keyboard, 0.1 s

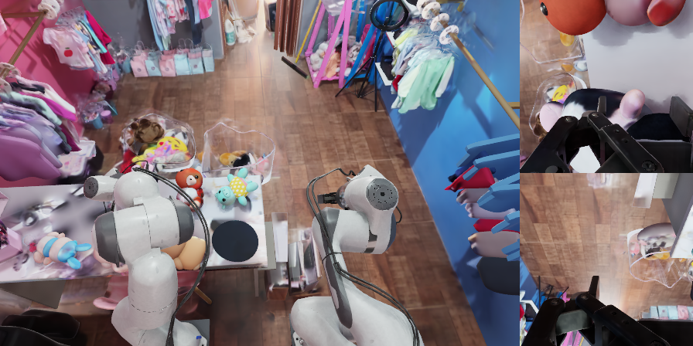R 249 859 498, -3 88 48, -100 0 -7, 88. L -489 1125 681, 18 87 47, -10 49 -87, 66. Camera 1270, 0 82 57, 100 0 0

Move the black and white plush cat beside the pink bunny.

L> d1 f3 w2 x1
